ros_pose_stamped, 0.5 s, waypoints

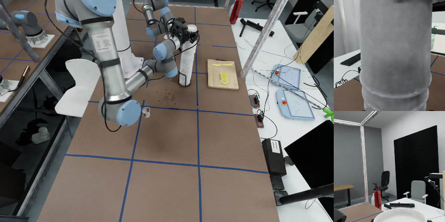R 501 -119 444, 58 81 -2, 81 -58 -9, 69. L 477 -114 303, 52 -77 -37, -83 -56 0, 82. Camera 409 -1123 1010, -3 57 -82, 100 7 2
right_pose: {position: {x: 0.5009, y: -0.1192, z: 0.4444}, orientation: {x: -0.648, y: -0.299, z: -0.609, w: 0.348}}
right_gripper: {position: 0.0692}
left_pose: {position: {x: 0.4770, y: -0.1145, z: 0.3028}, orientation: {x: 0.732, y: -0.389, z: 0.495, w: 0.261}}
left_gripper: {position: 0.0821}

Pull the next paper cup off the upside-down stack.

right_pose: {position: {x: 0.5011, y: -0.1194, z: 0.4316}, orientation: {x: -0.648, y: -0.300, z: -0.608, w: 0.347}}
right_gripper: {position: 0.0694}
left_pose: {position: {x: 0.4773, y: -0.1144, z: 0.3029}, orientation: {x: 0.732, y: -0.389, z: 0.495, w: 0.261}}
left_gripper: {position: 0.0812}
